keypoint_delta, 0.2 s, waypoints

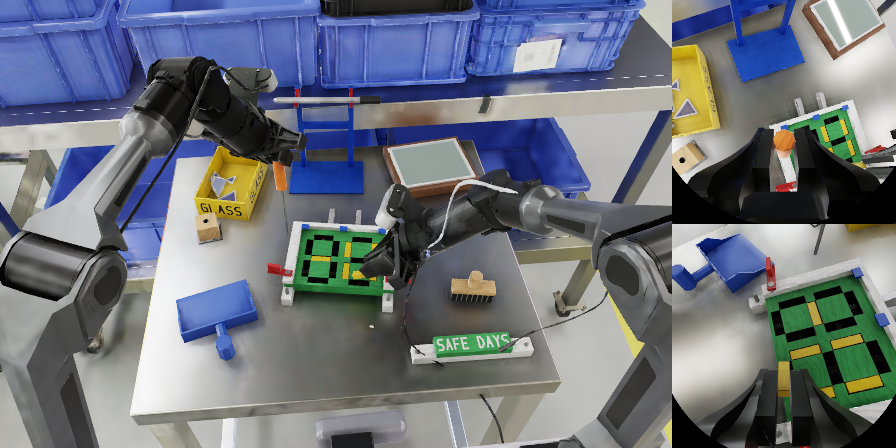R 39 664 506, -71 70 9, 28 17 94, 9. L -97 546 624, 35 85 40, 90 -19 -39, 16. Camera 736, -1 75 67, 100 2 0

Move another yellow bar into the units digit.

R497514498504503501499501485 L500500500485503507515497494
